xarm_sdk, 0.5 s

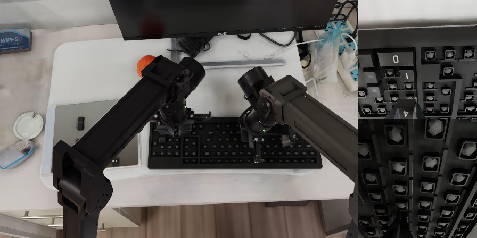R 317 -91 25, 0 24 -97, -100 2 0, 0. L 323 78 57, -9 2 -100, -2 -100 -2, 15. Camera 5 7 867, 40 7 -91, 0 -100 -8
right.set_servo_cartesian([316.9, -90.7, 24.7, 179.8, 14.0, -91.2])
right.set_gripper_position(0)
left.set_servo_cartesian([322.6, 78.0, 56.6, -178.9, 5.1, -0.9])
left.set_gripper_position(150)

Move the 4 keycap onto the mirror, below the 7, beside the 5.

right.set_servo_cartesian([315.1, -87.2, 16.6, 179.0, 14.4, -90.8])
left.set_servo_cartesian([323.8, 105.9, 62.6, -179.1, 4.2, 0.0])
left.set_gripper_position(0)
